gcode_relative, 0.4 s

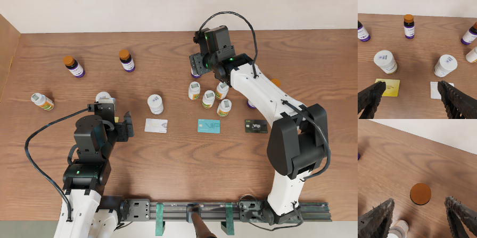R 522 -29 143, 63 28 -73, 40 -92 -1, 70. L 288 248 174, 81 0 -58, 0 -100 0, 70. Camera 63 39 788, 33 2 -94, 0 -100 -2

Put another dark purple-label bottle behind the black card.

T1 G91 G1 X18.4 Y7.6 Z-30.9 A0.3 B-0.4 C0.0 S70.0
T2 G91 G1 X0.0 Y0.0 Z0.0 A0.0 B0.0 C0.0 S69.7
